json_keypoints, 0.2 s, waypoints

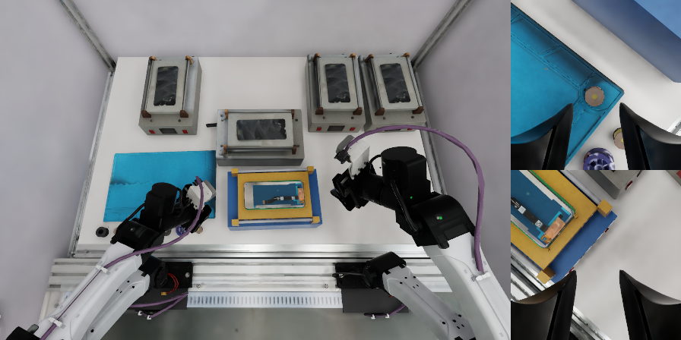R 214 -185 194, 51 49 -71, 70 -71 0, 45. L 183 185 45, 45 -53 -71, -76 -65 0, 47. Camera 20 24 844, 34 0 -94, 0 -100 0
{"right": {"points": [153.9, -243.9, 279.1, 191.8, -161.9, 193.8, 237.1, -208.0, 194.1]}, "left": {"points": [128.6, 248.9, 130.6, 157.4, 163.3, 44.8, 208.3, 206.5, 44.7]}}

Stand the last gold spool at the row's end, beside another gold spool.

{"right": {"points": [153.6, -243.9, 279.0, 191.2, -161.5, 193.7, 237.2, -208.3, 194.0]}, "left": {"points": [134.0, 245.3, 121.9, 164.0, 158.3, 37.9, 215.5, 201.9, 38.2]}}
